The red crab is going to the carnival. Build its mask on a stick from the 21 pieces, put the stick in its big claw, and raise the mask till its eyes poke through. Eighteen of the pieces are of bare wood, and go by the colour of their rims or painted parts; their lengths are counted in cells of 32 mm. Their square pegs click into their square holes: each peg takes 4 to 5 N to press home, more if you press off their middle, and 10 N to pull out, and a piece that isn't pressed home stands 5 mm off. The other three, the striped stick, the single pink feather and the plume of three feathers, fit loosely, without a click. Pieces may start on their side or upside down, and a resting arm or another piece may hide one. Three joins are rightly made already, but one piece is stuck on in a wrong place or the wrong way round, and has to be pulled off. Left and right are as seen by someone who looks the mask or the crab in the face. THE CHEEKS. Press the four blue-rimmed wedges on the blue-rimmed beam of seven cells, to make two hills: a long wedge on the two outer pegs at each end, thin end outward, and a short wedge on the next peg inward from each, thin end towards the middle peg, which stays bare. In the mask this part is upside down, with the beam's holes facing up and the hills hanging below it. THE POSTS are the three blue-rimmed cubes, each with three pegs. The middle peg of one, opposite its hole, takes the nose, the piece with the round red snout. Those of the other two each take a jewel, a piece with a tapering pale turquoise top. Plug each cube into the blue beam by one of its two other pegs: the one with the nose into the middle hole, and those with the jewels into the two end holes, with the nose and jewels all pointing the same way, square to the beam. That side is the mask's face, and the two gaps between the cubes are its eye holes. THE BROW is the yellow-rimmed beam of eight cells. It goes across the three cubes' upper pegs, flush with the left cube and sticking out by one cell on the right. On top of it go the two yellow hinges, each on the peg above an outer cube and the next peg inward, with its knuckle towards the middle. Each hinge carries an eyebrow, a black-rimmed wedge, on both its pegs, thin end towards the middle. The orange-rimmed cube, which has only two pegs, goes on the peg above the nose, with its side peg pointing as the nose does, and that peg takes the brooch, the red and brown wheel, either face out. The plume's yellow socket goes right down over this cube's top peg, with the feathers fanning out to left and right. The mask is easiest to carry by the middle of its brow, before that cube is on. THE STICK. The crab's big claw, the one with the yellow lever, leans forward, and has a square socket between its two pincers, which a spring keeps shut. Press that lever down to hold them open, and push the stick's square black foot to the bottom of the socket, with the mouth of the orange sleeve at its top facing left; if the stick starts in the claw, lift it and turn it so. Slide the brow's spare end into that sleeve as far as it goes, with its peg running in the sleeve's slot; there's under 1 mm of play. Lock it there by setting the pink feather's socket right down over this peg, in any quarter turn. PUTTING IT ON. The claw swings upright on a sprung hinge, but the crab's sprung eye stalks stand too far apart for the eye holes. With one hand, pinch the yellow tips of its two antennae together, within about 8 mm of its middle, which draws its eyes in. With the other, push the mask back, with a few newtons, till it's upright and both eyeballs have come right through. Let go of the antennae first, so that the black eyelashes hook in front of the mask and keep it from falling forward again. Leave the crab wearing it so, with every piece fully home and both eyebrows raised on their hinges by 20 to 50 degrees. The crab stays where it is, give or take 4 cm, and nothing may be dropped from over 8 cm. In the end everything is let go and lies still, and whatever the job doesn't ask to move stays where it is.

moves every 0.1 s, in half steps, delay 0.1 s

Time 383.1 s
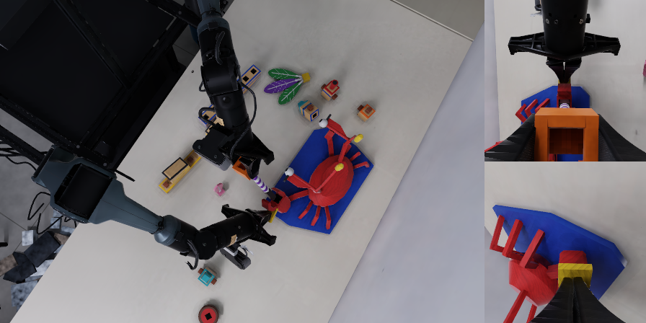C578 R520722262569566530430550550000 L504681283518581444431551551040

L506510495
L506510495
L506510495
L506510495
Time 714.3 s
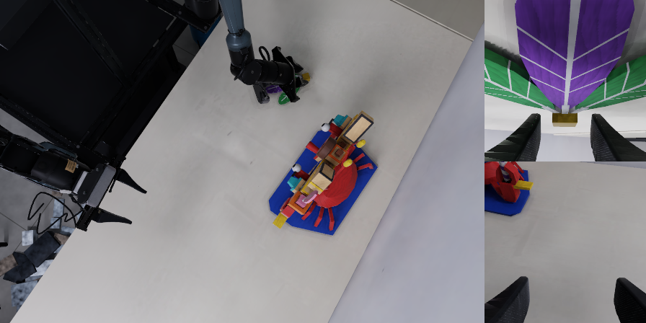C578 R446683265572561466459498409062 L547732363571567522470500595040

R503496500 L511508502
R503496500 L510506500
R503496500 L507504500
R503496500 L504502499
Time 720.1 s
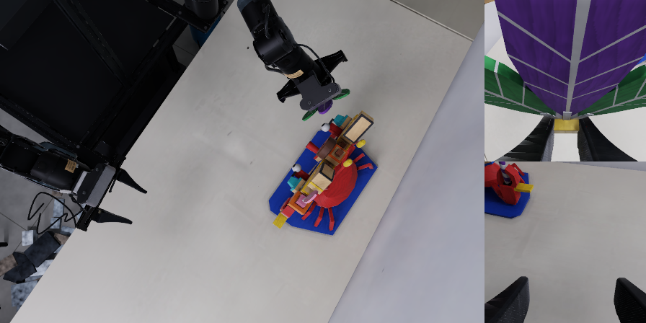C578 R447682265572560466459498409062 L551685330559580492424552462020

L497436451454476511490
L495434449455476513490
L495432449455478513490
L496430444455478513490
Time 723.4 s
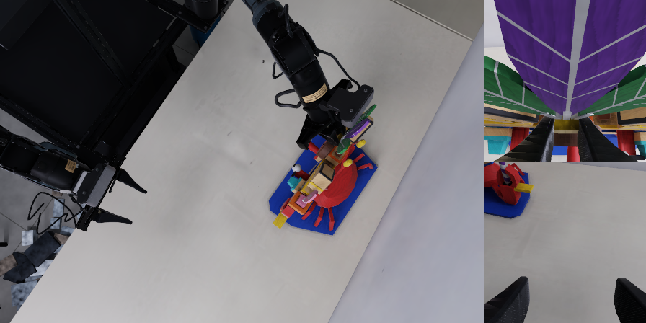C578 R447682265572560466459498409062 L553671298551576459440496420020

L496474498495502496490
L496474498495502496490
L496474498495502496490
L496474498495502496490
L496474498495502496490
L496476498495502496490
L497478500
L499486498
L499492498
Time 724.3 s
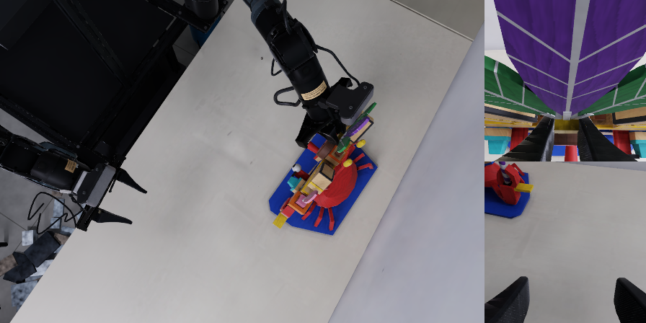C578 R447682265572560466459498409062 L552669298551575458440496420020

L499494498
L499494498
L500494497
L502494499
L502496499
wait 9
L506504501
L510508503502498503490
L515512494
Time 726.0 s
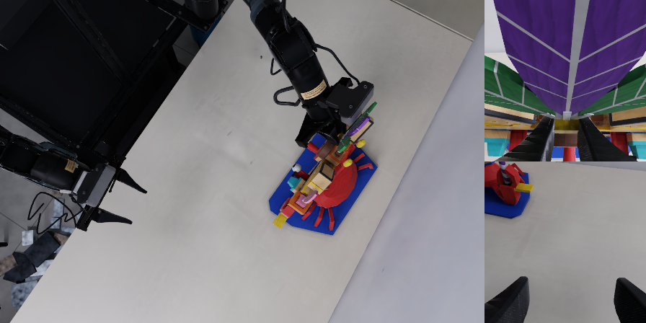C578 R447682265572560466459498409062 L552667298551574457440495420020

L516516488
L515522489505500504490
L509530491505500504490
L504530492
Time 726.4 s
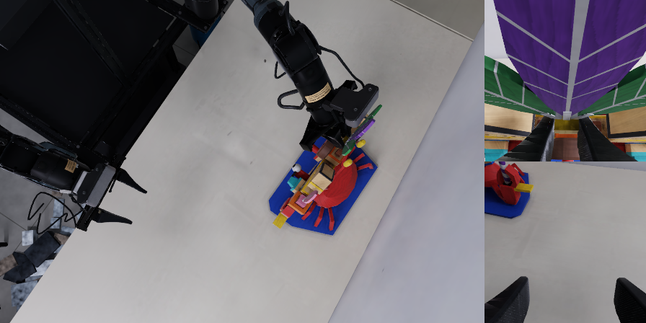C578 R447682265572560466459498409062 L554667296552573456440495420020

L503526493503500500490
L500524493
L498520494
L496516495501500502490
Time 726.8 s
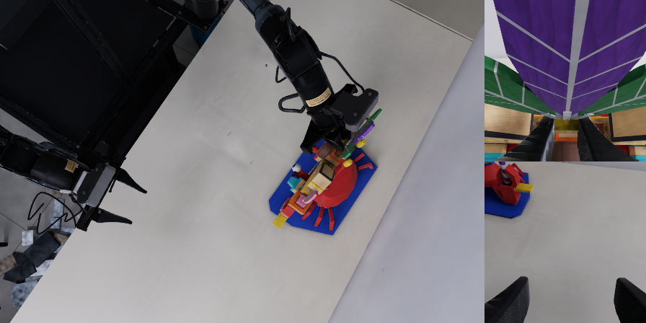C578 R447682265572560466459498409062 L555669295552573457440496420020

L495518494
L494518495
L494516495
L495510496
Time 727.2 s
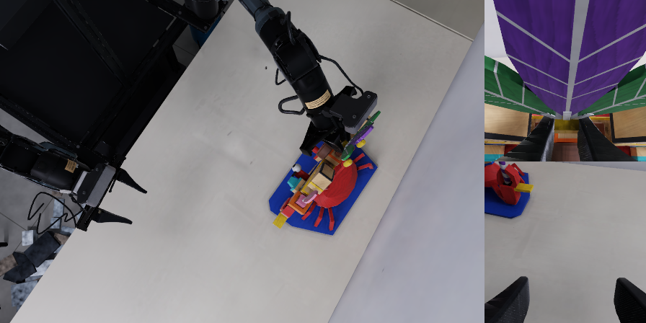C578 R447682265572560466459498409062 L555671295552574457439496421020

L495508496
L496508498
L496508498
L496508498
L496506498
L496506498
L496506498
L496508498
L496506498
L497506500
L496506498
L496506498
L496508498
L496508498
L496510498
L498512497
L495514496
L495512496
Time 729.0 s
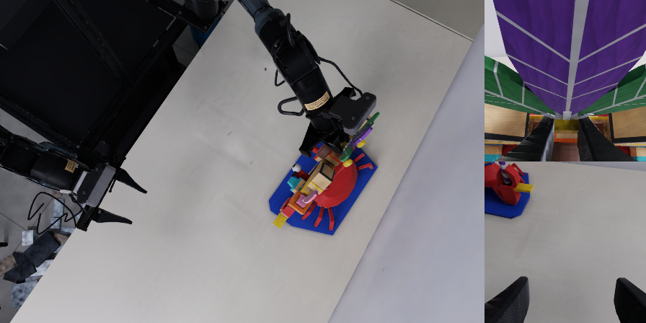C578 R447682265572560466459498409062 L555671294552573457439496421020

L496512498
L496508498
L496508498
L496506498
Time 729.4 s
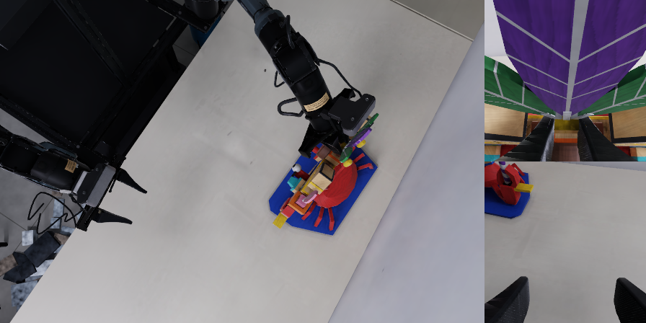C578 R447682265572560466459498409062 L555672294552573457439496421020

L496508498
L496508498
L496506498
L496506498
L496508498
L497508500
L497506500
L497506500
L497508500
L496506498
L496508498498498501490
L496510498
L495514496
L495512496
L493510497
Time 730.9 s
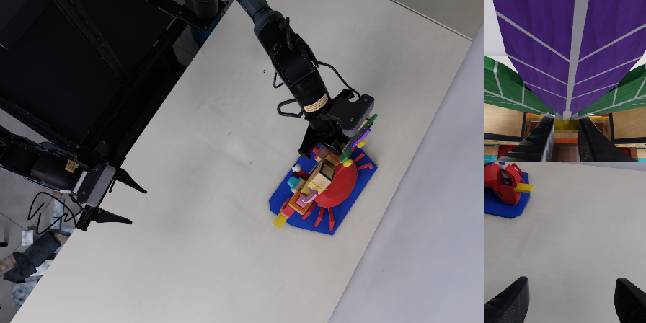C578 R447682265572560466459498409062 L554673294552573456440496420020

L494506499
L494504499
L496504498
L496504498
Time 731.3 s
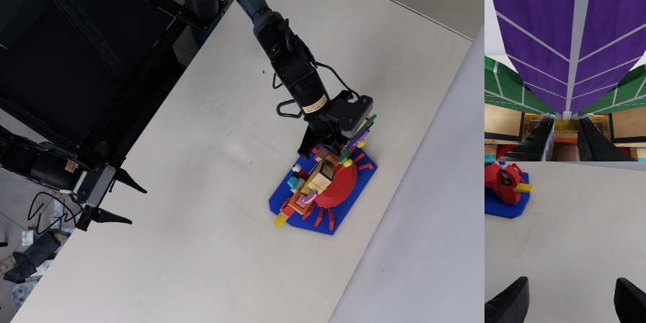C578 R447682265572560466459498409062 L554674294552573456440496420020

L496504498
L496504498
L497504500
L497506500
L497508500
L497510500
L497512500
L497510500
L497508500
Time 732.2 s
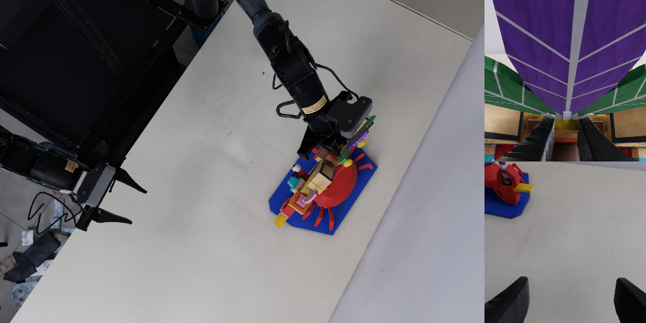C578 R447682265572560466459498409062 L554675294552573457440495420020

L497508500
L497506500
L497506500
L497506500
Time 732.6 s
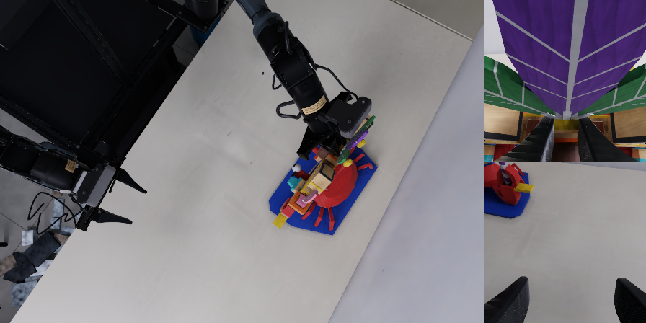C578 R447682265572560466459498409062 L554675294553573456440495420020

L497506500
L497506500
L497506500
L497506500
L497504500
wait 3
L498510501503500500490
L498516501
L497522502504500502490
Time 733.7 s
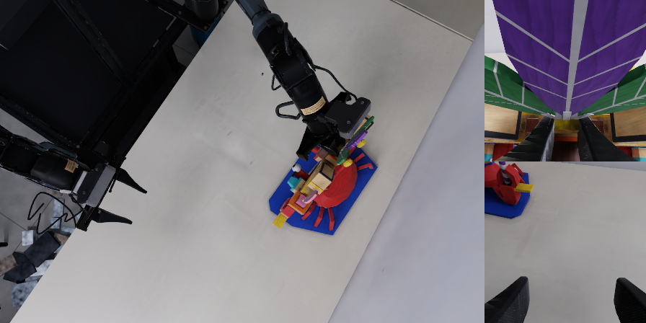C578 R447682265572560466459498409062 L554676294553573457440496420020

L497522502
L497516502
L497516502
L497514502501498502490
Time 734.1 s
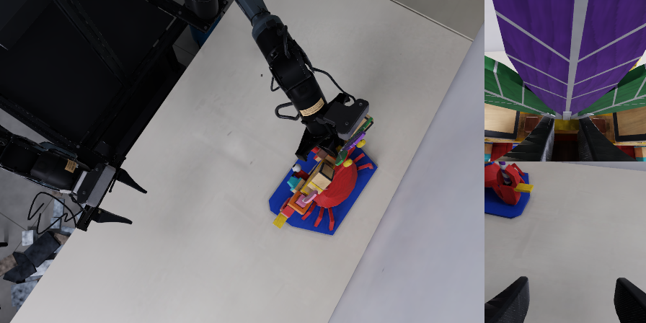C578 R447682265572560466459498409062 L554677294553573457440496420020

L497514502504498502490
L498514501505500504490
L498514501505500506490
L497514502502500506490
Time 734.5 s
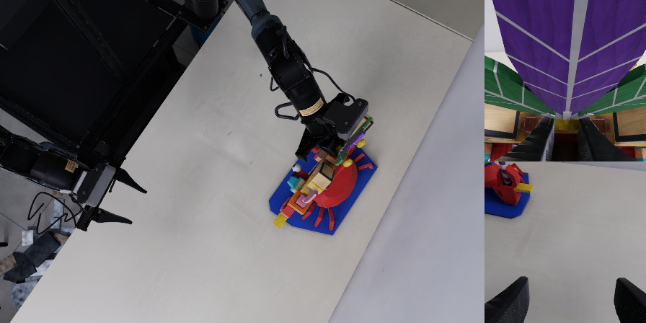C578 R447682265572560466459498409062 L554677294553573457441496420020

L498510501
L501504502501500502490
L501500502
L500496500
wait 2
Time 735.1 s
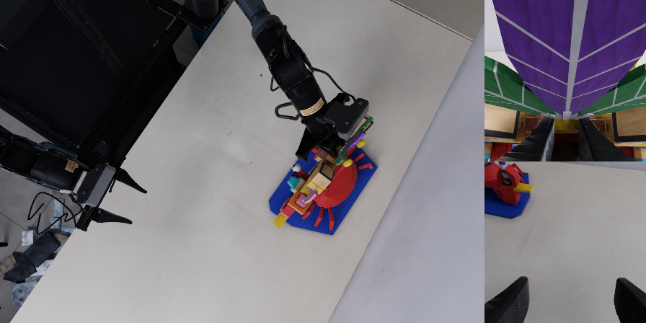C578 R447682265572560466459498409062 L554676294553573457441495420020

L500506500
L500506500
L500506500
L500506500
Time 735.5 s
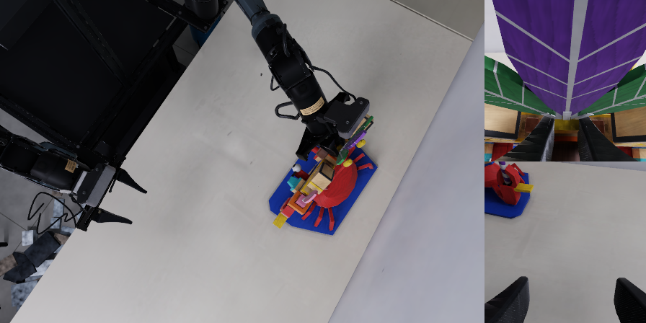C578 R447682265572560466459498409062 L554676294553573457441496420020

L502506499
L500506500
L501506502
L500506500
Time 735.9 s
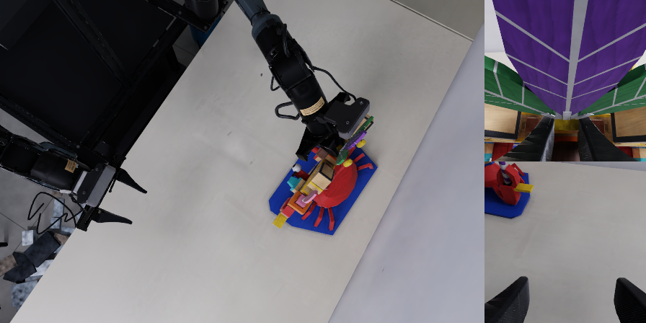C578 R447682265572560466459498409062 L554676294553573457441496420020

L502506499
L500506500
L500506500
L500512500
L500516503
L500522503502500503490
L497522502
L497518502500500500490
L498518504500498497490
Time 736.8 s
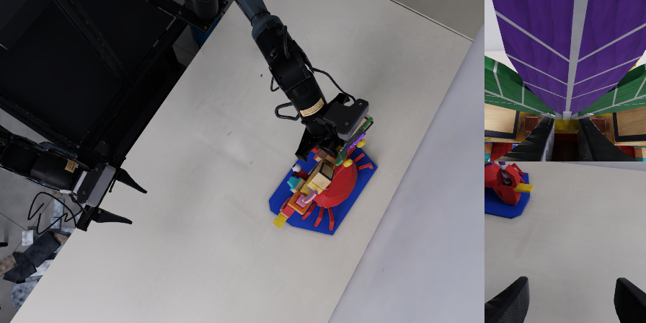C578 R447682265572560466459498409062 L554677294553573457440496420020

L497518502504498499490
L497518502510498500490
L497516502511500505490
L498516501511500509490
